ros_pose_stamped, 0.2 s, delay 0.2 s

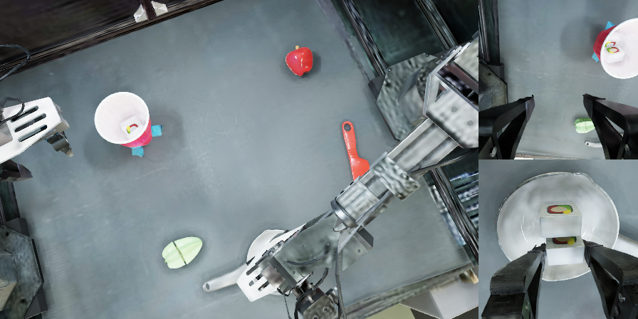R -159 -45 31, -1 1 -100, -26 97 1, 37. L 112 234 189, 0 0 -100, 14 -99 0, 60. Camera -117 0 724, 22 -8 -97, -37 -93 0
right_pose: {position: {x: -0.1587, y: -0.0454, z: 0.0308}, orientation: {x: 0.130, y: -0.991, z: -0.007, w: 0.003}}
right_gripper: {position: 0.0366}
left_pose: {position: {x: 0.1116, y: 0.2337, z: 0.1888}, orientation: {x: 0.997, y: 0.071, z: -0.001, w: 0.000}}
left_gripper: {position: 0.0602}

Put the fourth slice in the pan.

right_pose: {position: {x: -0.1588, y: -0.0482, z: 0.0211}, orientation: {x: 0.127, y: -0.992, z: -0.004, w: 0.003}}
right_gripper: {position: 0.0243}
left_pose: {position: {x: 0.1115, y: 0.2336, z: 0.1889}, orientation: {x: 0.998, y: 0.071, z: -0.001, w: 0.001}}
left_gripper: {position: 0.0610}
